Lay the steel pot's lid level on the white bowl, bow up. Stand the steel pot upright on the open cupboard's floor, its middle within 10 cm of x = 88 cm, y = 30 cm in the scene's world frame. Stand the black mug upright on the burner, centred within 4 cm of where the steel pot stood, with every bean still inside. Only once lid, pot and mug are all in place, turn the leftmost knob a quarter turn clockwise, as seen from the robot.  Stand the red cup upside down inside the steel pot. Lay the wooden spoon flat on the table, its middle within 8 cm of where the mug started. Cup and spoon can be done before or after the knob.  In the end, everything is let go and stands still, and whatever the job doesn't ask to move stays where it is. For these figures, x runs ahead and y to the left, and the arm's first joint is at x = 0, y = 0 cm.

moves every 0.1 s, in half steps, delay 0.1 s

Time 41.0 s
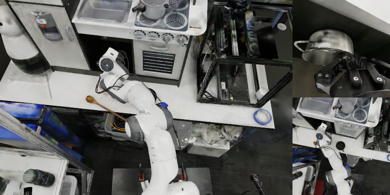C562 R437795475482575564403500474025e506725336

R498488500500500500506
R498486500
R498470498
R498456494
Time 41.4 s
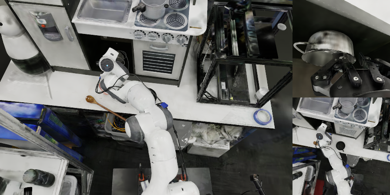C562 R437794475482574565403499474032e506724336

R502426478500502498500
R507404464
R522404417496514498500
R537414372492524495500
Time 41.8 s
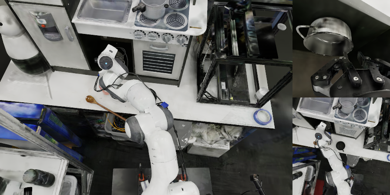C562 R435782475481571568403498475032e506717332

R562434334490532493500
R584446312491538491500
R612462306492540493500
R634474305492540493500
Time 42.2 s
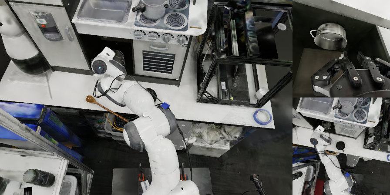C562 R439771457490572569401498489032e508699319

R660494317492536493500
R671508330492534493500
R679524349494530496500
R676534362496526498500
